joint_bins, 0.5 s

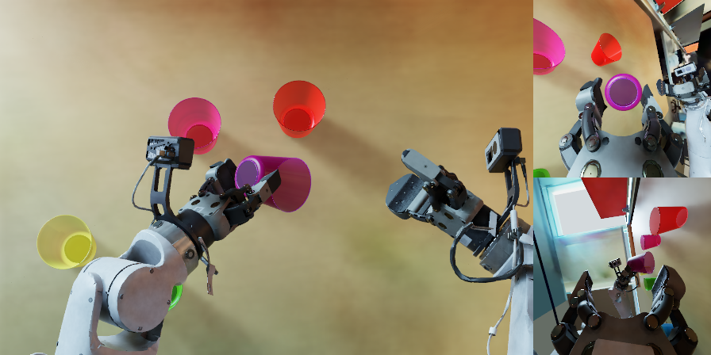R joints -91 -77 104 -101 12 12 60, 434 -184 200, 66 74 -10, -15 -1 -99, 108. L joints 87 -90 -74 -104 46 3 -45, 441 -1 157, 62 -65 -43, -22 -68 70, 62. Camera 226 -5 1174, 21 -1 -98, -5 -100 0

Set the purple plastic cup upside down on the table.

128 128 128 128 128 127 128 229 92 124 194 143 229 184 96 54
